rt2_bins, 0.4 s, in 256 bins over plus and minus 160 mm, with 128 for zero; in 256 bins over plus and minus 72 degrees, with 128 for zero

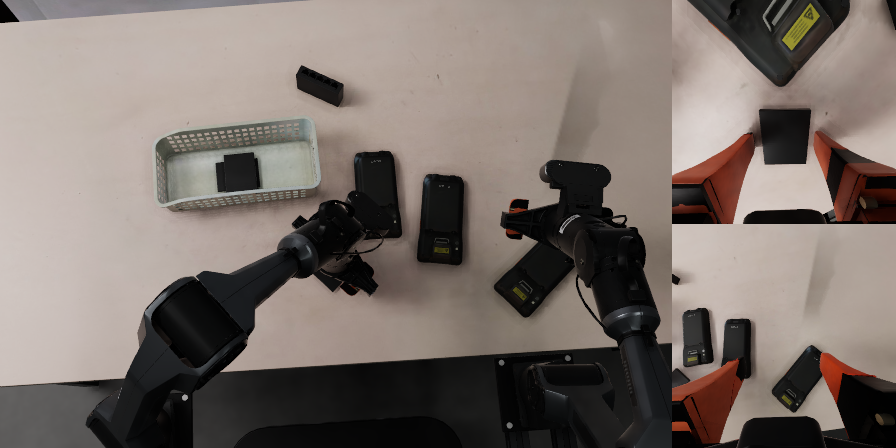R 242 -314 157, 45 -3 -89, -18 -98 -5, 90. L 230 -5 12, 0 0 -100, -75 -66 0, 71. Camera 2 17 1105, 26 -3 -96, -10 -99 0

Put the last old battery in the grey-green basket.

0 118 120 131 124 122 128 24 128 128 128 128 128 128 82
